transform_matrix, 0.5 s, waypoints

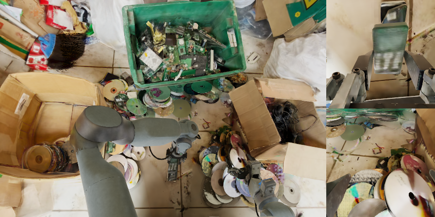R 298 -223 211, 79 10 -60, 14 -99 2, 101. L 286 51 108, -26 4 -96, -17 -99 1, 40. Camera 148 196 1158, 37 -9 -92, -4 -100 9
right matrix: 0.592 0.142 0.794 0.298 0.105 -0.990 0.099 -0.223 0.799 0.024 -0.600 0.211; gripper: 0.101
left matrix: 0.950 -0.172 -0.260 0.286 -0.168 -0.985 0.037 0.051 -0.262 0.009 -0.965 0.108; gripper: 0.040

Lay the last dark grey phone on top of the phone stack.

left matrix: 0.943 -0.173 -0.283 0.274 -0.166 -0.985 0.046 0.044 -0.287 0.004 -0.958 0.068; gripper: 0.000
